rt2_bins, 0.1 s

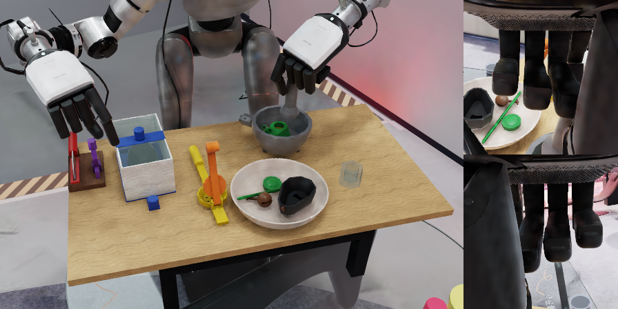R 209 -294 360, 15 39 -91, 91 31 29, 46, tips 6 83 206, -10 179 199, -14 78 131, -32 79 122, -51 87 115. L 116 93 338, -52 -14 -84, -31 95 3, 23, tips -56 -96 195, -70 -165 185, -50 -79 119, -66 -78 108, -83 -83 96. Camera 949 -281 874, -76 22 -62, 28 96 0

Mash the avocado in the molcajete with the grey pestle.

0 128 128 128 128 128 128 125 128 128 128 128 128 128 128 128 128 128 128 128 128 128 128 123 128 126 128 128 123 255 128 128 128 128 128 128 128 128 128 128 128 128 128 128 128
